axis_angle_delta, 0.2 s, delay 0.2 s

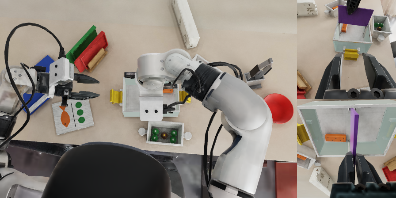R 296 4 97, 22 3 -97, -17 98 -1, 4. L 261 142 103, 21 -86 -47, -97 -25 2, 30. Camera 76 -27 682, 30 5 -95, 17 -99 0

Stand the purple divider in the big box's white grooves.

right position: 0.2 0.0 -1.7; rotation: -0.08 1.00 -0.01 3.6; gripper: 0.0
left position: 0.0 0.0 0.0; rotation: -0.68 -0.72 0.16 0.1
